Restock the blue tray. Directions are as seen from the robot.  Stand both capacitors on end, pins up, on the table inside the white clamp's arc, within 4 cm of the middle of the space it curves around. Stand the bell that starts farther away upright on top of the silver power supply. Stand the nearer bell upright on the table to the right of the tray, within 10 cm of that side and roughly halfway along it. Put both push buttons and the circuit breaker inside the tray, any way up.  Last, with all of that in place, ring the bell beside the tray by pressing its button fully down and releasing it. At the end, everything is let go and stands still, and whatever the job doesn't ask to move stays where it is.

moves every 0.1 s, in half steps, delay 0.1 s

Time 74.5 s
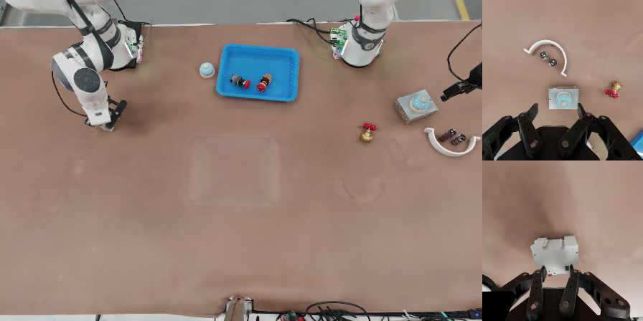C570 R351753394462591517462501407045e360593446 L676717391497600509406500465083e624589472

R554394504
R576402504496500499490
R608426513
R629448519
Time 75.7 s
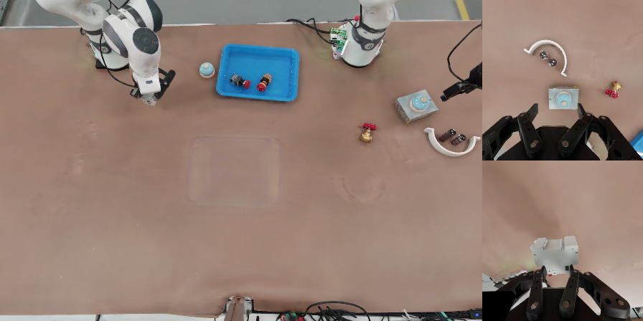C570 R400734414462591517460501408045e367590467 L676717391497600509406500465083e624589472

R635484593498508499490
R641488586499508498490
R650498582502508499490
R659506581506510498490
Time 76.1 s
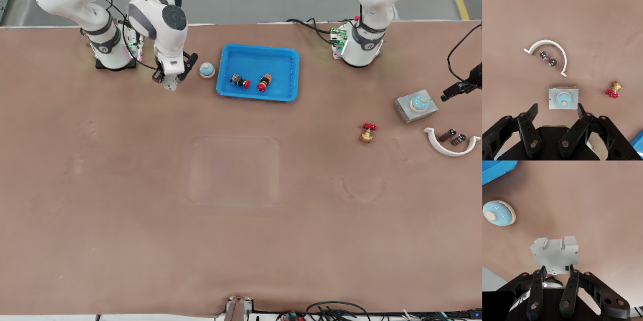C570 R419732428463592514459497409045e370590469 L676717391497600509406500465083e624589472

R664512579508512500490
R669516580510512499490
R669520580509512501490
R668520578509510501490
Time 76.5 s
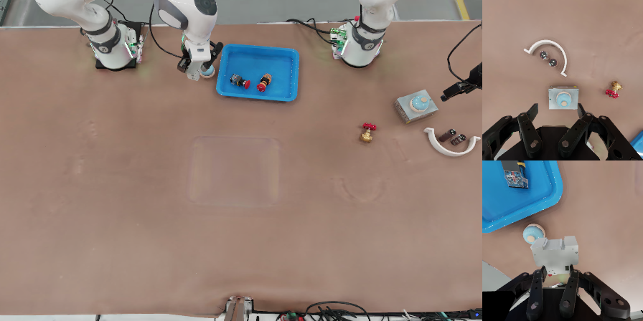C570 R442732440464592515456498410045e379593461 L676717391497600509406500465083e624589472

R667522574505508503490
R668524572505506503490
R661526568505506503490
R653526564505506503490
